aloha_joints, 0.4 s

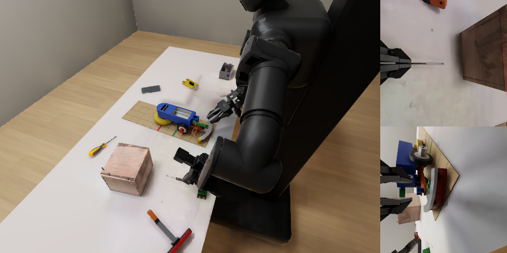R joints -14 -51 92 -117 147 3 42, 183 -25 94, 64 56 -52, -64 77 3, 30. L joints -19 85 -93 -120 78 -15 38, 202 351 59, 49 1 -87, 0 -100 -1, 3. Camera 57 743 851, 21 -65 -73, -95 -31 0
[-0.326, 1.481, -1.629, -2.093, 1.366, -0.256, 0.666, 0.03, -0.242, -0.898, 1.612, -2.050, 2.572, 0.051, 0.728, 0.28]

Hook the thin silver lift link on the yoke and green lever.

[-0.329, 1.502, -1.627, -2.123, 1.365, -0.252, 0.674, 0.00, -0.242, -0.898, 1.612, -2.050, 2.572, 0.051, 0.728, 0.27]
